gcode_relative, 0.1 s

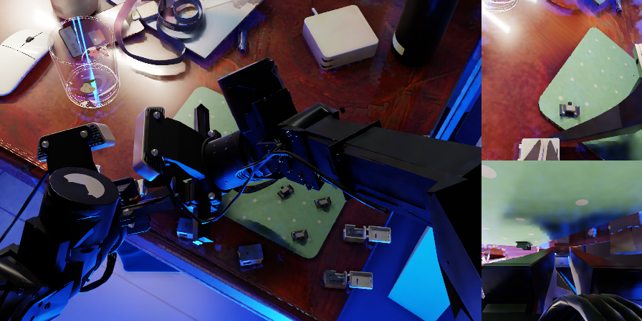R 375 91 13, -3 82 -57, -100 -4 -1, 15. L 369 111 31, 79 -23 -56, 3 -91 41, 0. Camera 0 1 704, 52 -2 -85, 1 -100 3

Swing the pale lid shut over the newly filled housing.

T1 G91 G1 X-0.3 Y-0.1 Z0.6 A0.0 B0.0 C0.0 S25.5
T2 G91 G1 X-0.1 Y-0.5 Z-1.3 A1.0 B0.6 C-0.1 S0.0
